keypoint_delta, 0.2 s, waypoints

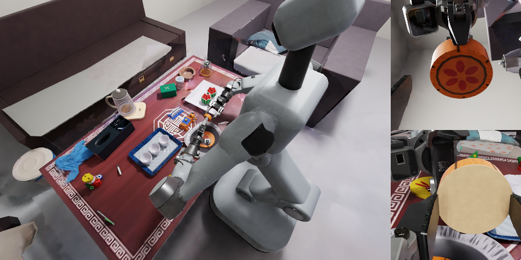R 80 830 660, -62 11 -78, -79 -13 60, 50. L 67 834 634, 39 -13 91, -4 99 16, 76. Camera 1035, 0 83 56, 100 0 0

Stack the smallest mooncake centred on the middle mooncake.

R500500500489498508510502491 L503499506500505501500496499
